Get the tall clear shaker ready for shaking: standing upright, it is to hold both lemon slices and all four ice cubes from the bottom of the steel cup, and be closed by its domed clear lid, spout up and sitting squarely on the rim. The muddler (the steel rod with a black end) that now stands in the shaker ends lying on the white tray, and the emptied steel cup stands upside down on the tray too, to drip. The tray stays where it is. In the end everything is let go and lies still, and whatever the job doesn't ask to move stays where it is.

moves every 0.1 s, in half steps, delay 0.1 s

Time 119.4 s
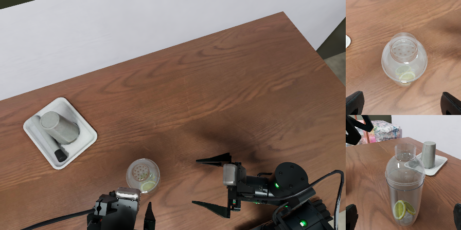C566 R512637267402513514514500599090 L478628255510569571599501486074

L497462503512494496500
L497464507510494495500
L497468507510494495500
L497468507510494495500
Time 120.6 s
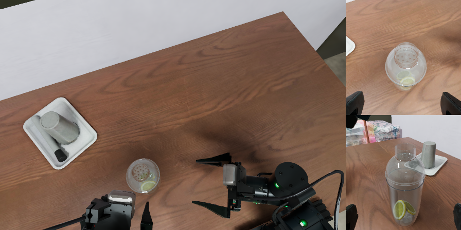C566 R512637267402513514514500599090 L477622255509566575599500489074

hold
hold
hold
hold
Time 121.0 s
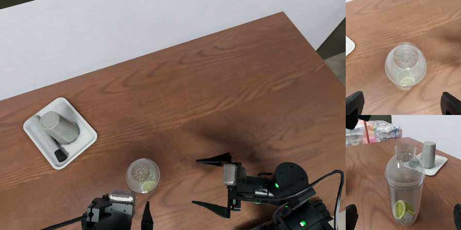C566 R512637267402513514514500599090 L477623255509566575599500489074

hold
hold
hold
hold
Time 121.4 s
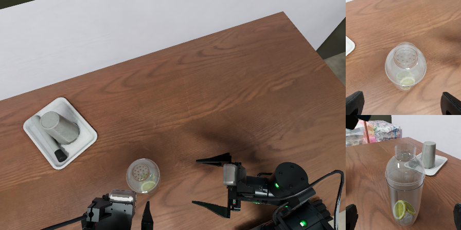C566 R512637267402513514514500599090 L477623255509566575599500489074

hold
hold
hold
hold
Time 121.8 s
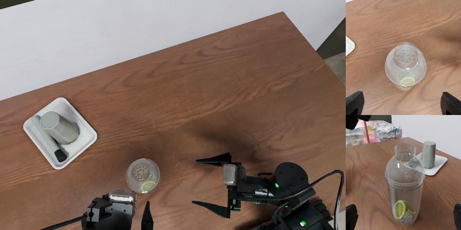C566 R512637267402513514514500599090 L477623255509566575599500489074

hold
hold
hold
hold
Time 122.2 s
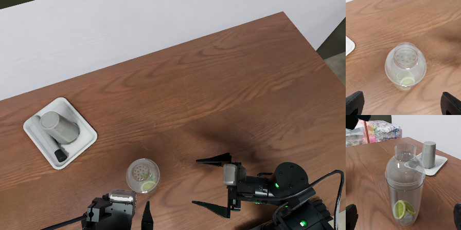C566 R512637267402513514514500599090 L477623255509566575599500489074

done
